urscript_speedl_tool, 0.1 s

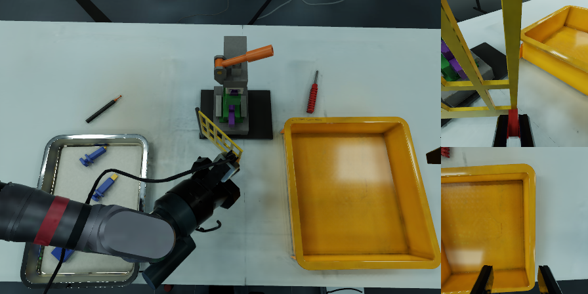R 409 408 104, 4 100 6, 100 -4 -4, 48. L 28 549 112, 62 49 61, 70 0 -72, 10. Camera 612, 1 96 29, 100 -1 0

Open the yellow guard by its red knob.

speedl(in_tool([0.000, 0.000, 0.000, 0.00, 0.00, 0.00]), a=5) # right
rq_move(0) # right
speedl(in_tool([0.003, -0.008, 0.001, 0.05, 0.00, -0.04]), a=5) # left
rq_move(139) # left
